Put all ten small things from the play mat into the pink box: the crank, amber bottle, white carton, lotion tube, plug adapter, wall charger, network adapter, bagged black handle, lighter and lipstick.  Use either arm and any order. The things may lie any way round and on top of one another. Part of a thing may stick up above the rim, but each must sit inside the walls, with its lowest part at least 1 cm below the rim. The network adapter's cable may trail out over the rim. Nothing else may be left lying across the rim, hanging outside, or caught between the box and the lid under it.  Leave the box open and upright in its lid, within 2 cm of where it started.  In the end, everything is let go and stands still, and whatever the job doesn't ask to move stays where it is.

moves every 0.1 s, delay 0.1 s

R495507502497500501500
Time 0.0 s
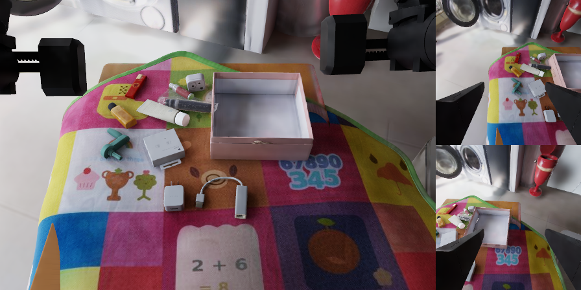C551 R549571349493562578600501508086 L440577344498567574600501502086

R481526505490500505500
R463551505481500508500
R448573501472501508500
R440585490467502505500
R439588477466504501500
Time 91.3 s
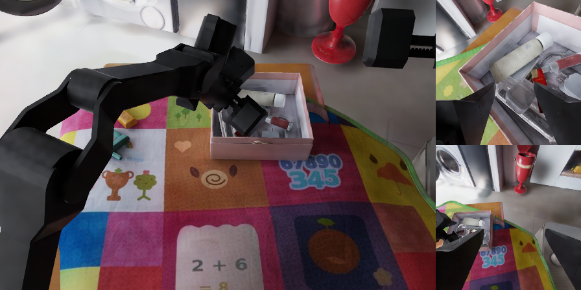C551 R565571349507562578600500491086 L510631385534576556569520431054

L500494500
L499488500
L500484500
L500484500
L500484500
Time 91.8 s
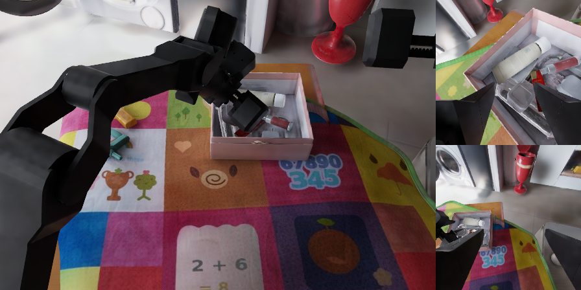C551 R565571349507562578600500491086 L510626385534576555569520430054

L500484500500499499479
L500483500500500499479
L500484500500500500490
L500487499500500500509
L500491500
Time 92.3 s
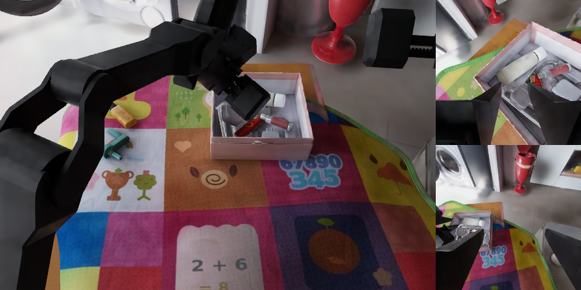C551 R565571349507562578600500491086 L510619385534576555569520431031

L500494500
L500496500
hold
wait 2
L485505500498497501500
L445518497491491504500
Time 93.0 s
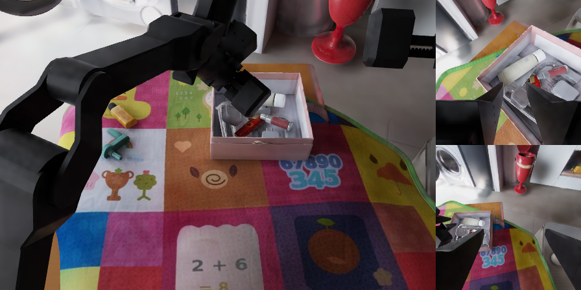C551 R565571349507562578600500491086 L509618385533576555570519431031

L399533487481483507500
L374539470475477507500
L377536453473476504500
L401529448476479502500
L439517460484487500500
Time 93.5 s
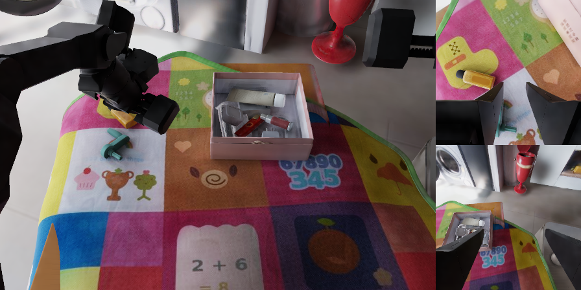C551 R565571349507562578600500491086 L454633369510595529590504456031

L477507482494495500500
L497501496
hold
hold
hold
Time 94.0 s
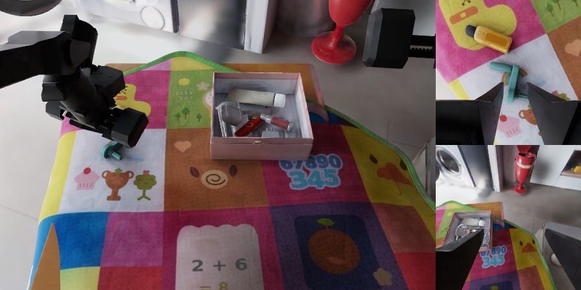C551 R565571349507562578600500491086 L448635365509597524591501460031

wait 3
L500505500496505502495
L500509501493509504495
L500513500492512505500
L500514500491513505500
L500512500495508503500
L501511500498502501500
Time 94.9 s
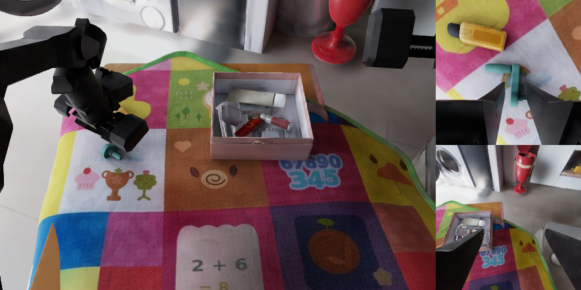C551 R565571349507562578600500491086 L448640364506599511582501443027

L500510501
L500509500
L500508500
L501506500500501500473
L500502500500501500473
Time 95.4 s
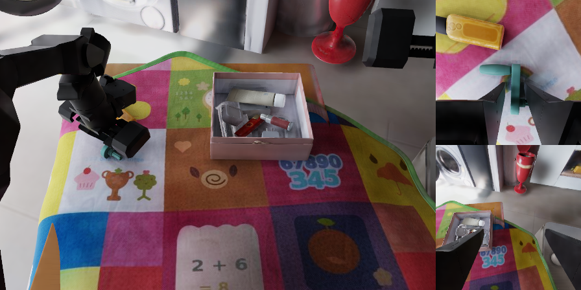C551 R565571349507562578600500491086 L448644364506599511583501445012

L500501500500500500489
L500500500500500500492
L501500500500500500492
L500500500500500500492
L500494500
L500488499
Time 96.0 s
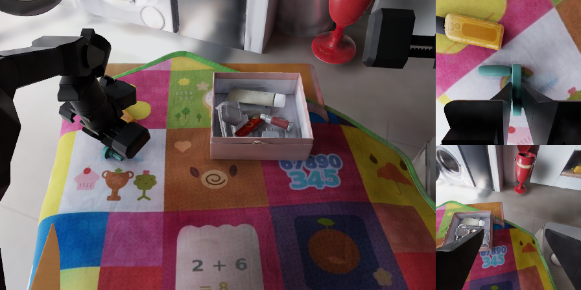C551 R565571349507562578600500491086 L448644364506599511583501444008

L501485500
L500484500
L500488500
L500492500
L501495500
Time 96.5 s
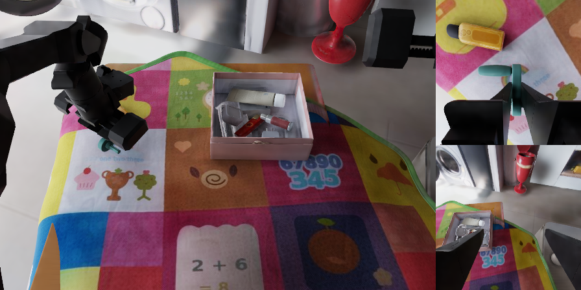C551 R565571349507562578600500491086 L448638364506599511583501444008

L501498500
hold
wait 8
L504498502501503501492
L515494507503510501492
L532490513506521502492
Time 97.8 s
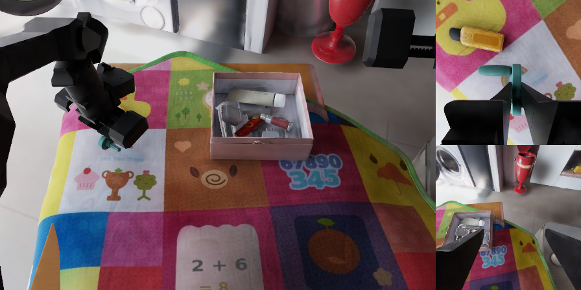C551 R565571349507562578600500491086 L450636366506599513580503440008

L549486517508530503492
L562482517510537504492
L571479514512541505492
L575478509513543506492
L576478504513542505492
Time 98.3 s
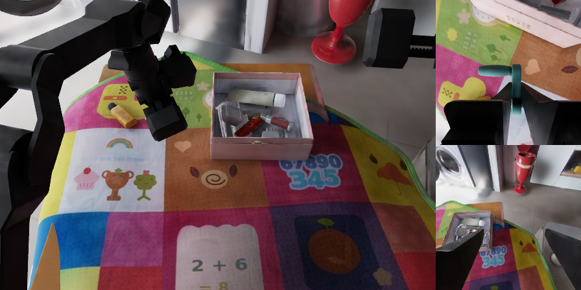C551 R565571349507562578600500491086 L482627372512596525528521406008

L572479498513539505492
L562482494511533504492
L548486493509526503492
L528492496506516502492
L511497498502506501492
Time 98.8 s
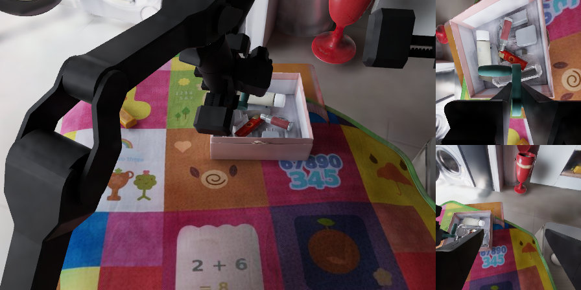C551 R565571349507562578600500491086 L509619370522592532476537410008

hold
hold
hold
hold
L500507500
L500513501
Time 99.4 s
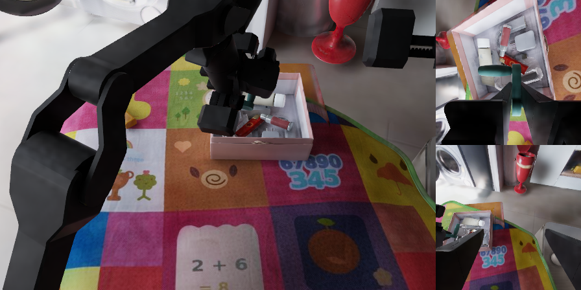C551 R565571349507562578600500491086 L510620370522592532475537410008

L499516500
L499514500
L500511501
L500511501
L500513501
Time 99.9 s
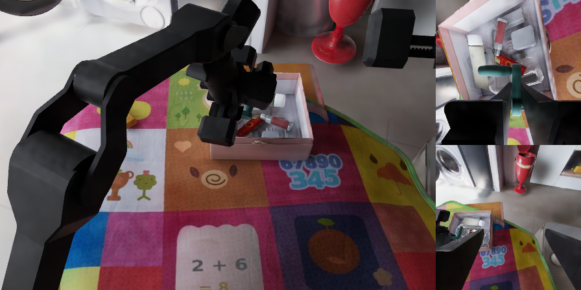C551 R565571349507562578600500491086 L509627370522592532475537410008

L499516500
L499515500
L500512500
L500509500
L500508500
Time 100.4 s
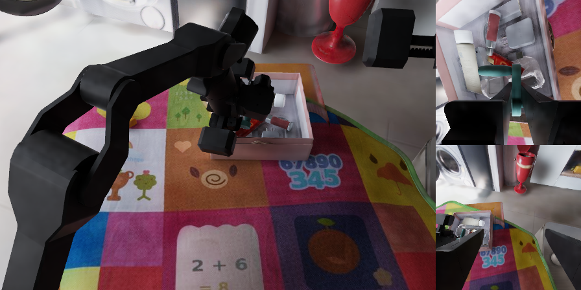C551 R565571349507562578600500491086 L509633370522592532475537410008

L500505500500500500514
L500502500500500500514
L500500500500500500513
hold
hold
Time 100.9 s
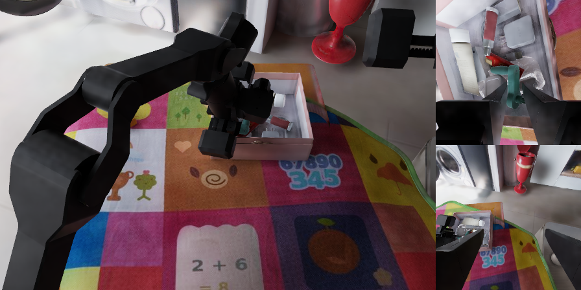C551 R565571349507562578600500491086 L509635370522592532475537410020

hold
hold
L500494500
L500488500
L500485499
L500484500
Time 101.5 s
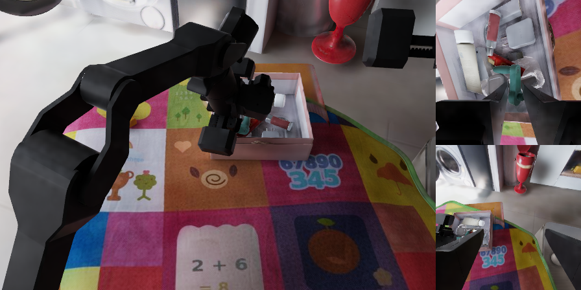C551 R565571349507562578600500491086 L509631370522592532475537410020

L500491500
L500491500500500500529
L499489499500500500529
L499485499500500500516
L500485499
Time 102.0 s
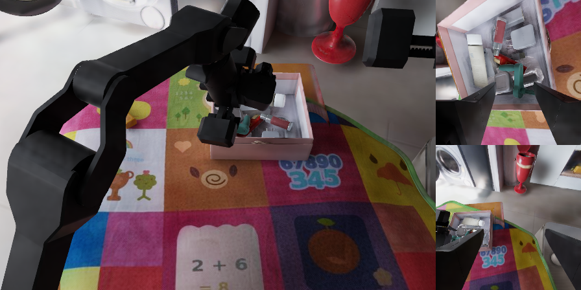C551 R565571349507562578600500491086 L509625370522592532475537410050

L501484500
L500485500
L500489500
L500493500
L500497500
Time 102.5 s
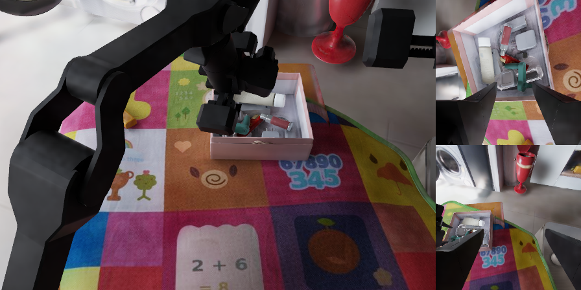C551 R565571349507562578600500491086 L509618370522592532476537410050

hold
hold
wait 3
L499500500
L497501501499497500500
L495502502499494499500
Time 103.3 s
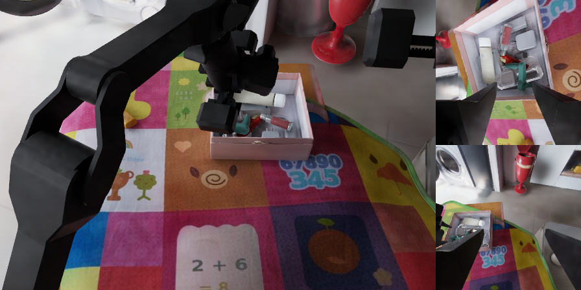C551 R565571349507562578600500491086 L509618370522592532476537410050

L492502504498490499500
L490503505497488498500
L488504506497485497500
L485506508496482497500
L484507508496480497500
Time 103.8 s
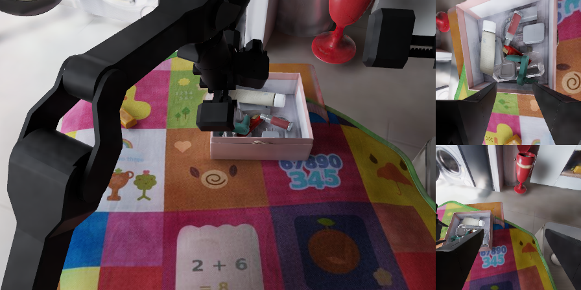C551 R565571349507562578600500491086 L504620373518593532499533405050

L481505509496478496500
L480506508496476496500
L478507509496473495500
L477508509496472495500
L476508509496471495500
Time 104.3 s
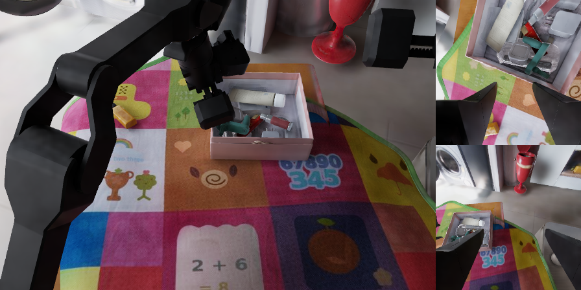C551 R565571349507562578600500491086 L494623378510594532542525413050

L474508509496470495500
L474507508497469495500
L473509508497468495500
L473509507497468495500
L472508507498468495500
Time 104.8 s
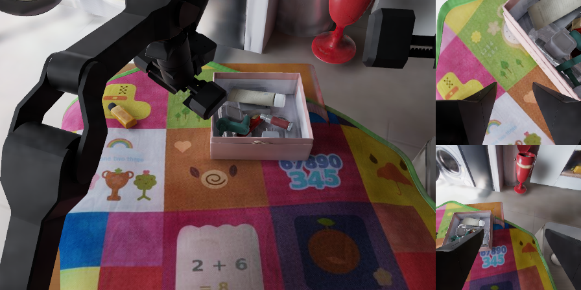C551 R565571349507562578600500491086 L481628382500596529583516446050

L472508506498468495500
L473508506499468495500
L473507505500469495500
L473508504500469495500
L474508503500470496500
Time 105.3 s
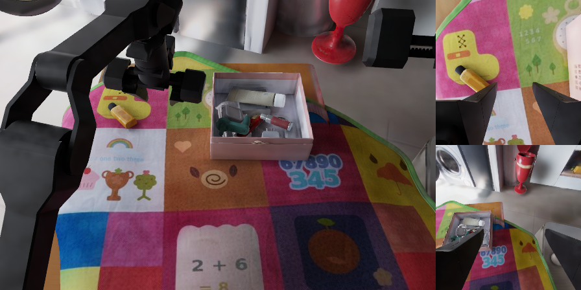C551 R565571349507562578600500491086 L467631385492596526600509498050

L475507503500471496500
L476506503501473497500
L478506502501475497500
L479506501501476497500
L481505501502478497500
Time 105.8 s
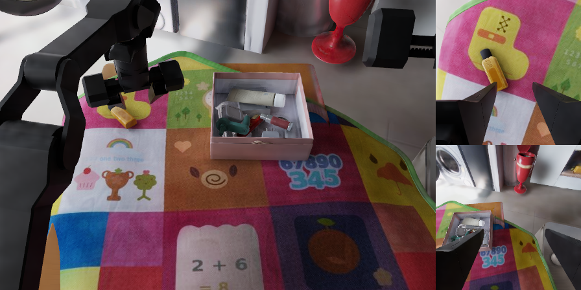C551 R565571349507562578600500491086 L454635386485597521590504543050

L483504501502481498500
L485504500501483499500
L488503500501486499500
L490502500501489499500
L493502500501492499500
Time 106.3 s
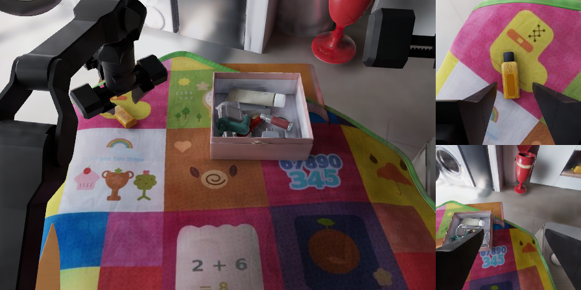C551 R565571349507562578600500491086 L447637387481596519575502567050

L496501501501495499500
L498500500
hold
hold
hold
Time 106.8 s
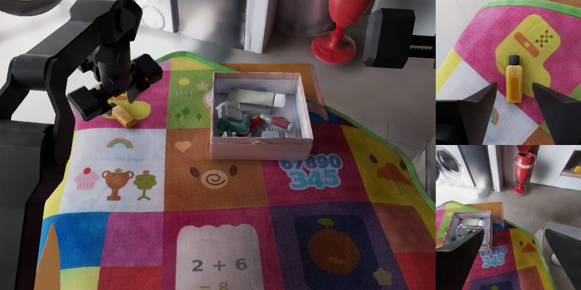C551 R565571349507562578600500491086 L446637387481596518571501570050

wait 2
L500506501
L500511500
L500513500
L500512500
L500509501
L500509500
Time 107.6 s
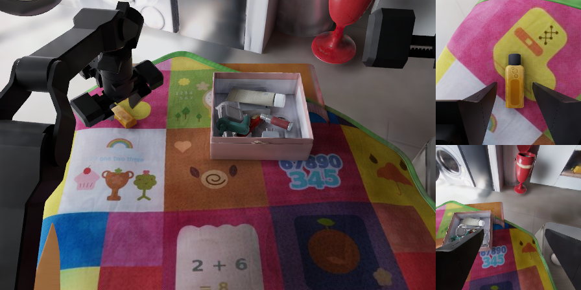C551 R565571349507562578600500491086 L446642387481596519571501570050

L500509499
L500505500500500501460
L500501500500500501460
L500500500500500500465
L500500500500500500478
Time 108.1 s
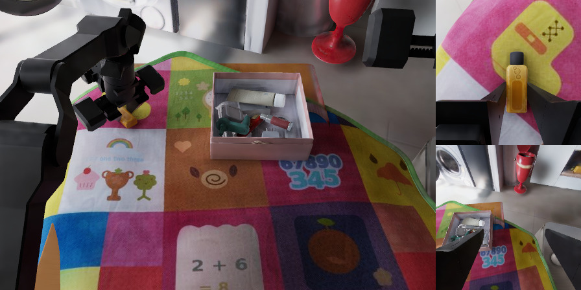C551 R565571349507562578600500491086 L446644387480596519572501570023

L500500500500500500478
L500500500500500500478
L500494500
L500488500
L500484500
L499485499
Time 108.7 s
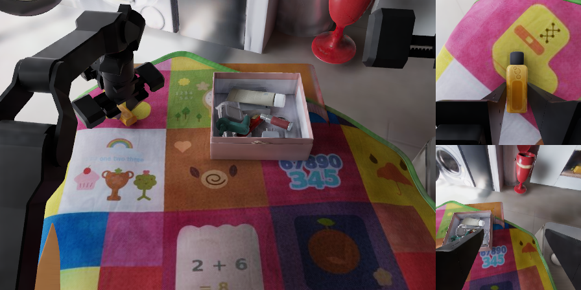C551 R565571349507562578600500491086 L446641387481596518572501570023

L500487500
L500492500
L500495500
hold
hold
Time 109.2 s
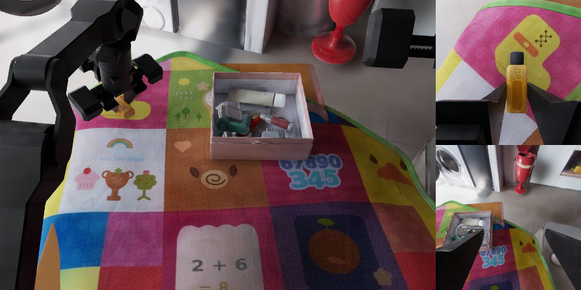C551 R565571349507562578600500491086 L446637387481596518572501570023

hold
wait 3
L511497502501503499490
L541489503504511498490
L580477503509521497490
L612466496513530495490
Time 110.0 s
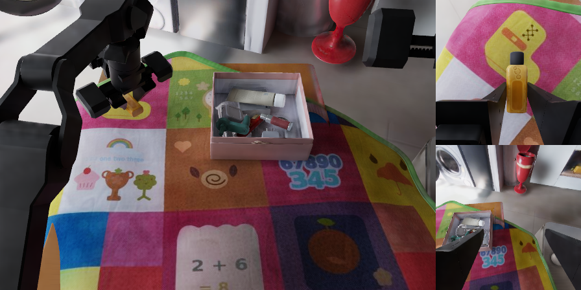C551 R565571349507562578600500491086 L461632388486595526580496559023

L628459484514534494490
L629457470514535493490
L617459460513533493490
L592465460510526494490
L556478472506516496490
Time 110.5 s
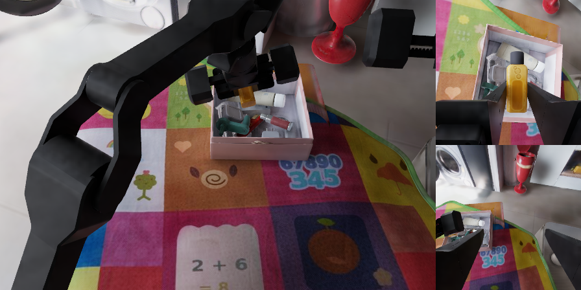C551 R565571349507562578600500491086 L521613374518587546597478504022

L522490488503507498490
L503498499
hold
hold
hold
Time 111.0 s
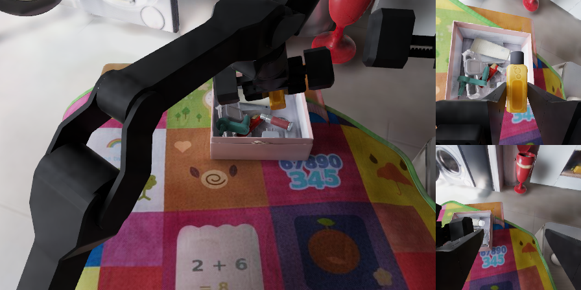C551 R565571349507562578600500491086 L526610371522585547597476498022

hold
L500506500499500501490
L500512500
L500516500498500502490
L500516500497500502490
L500514500
L500515500498500501490
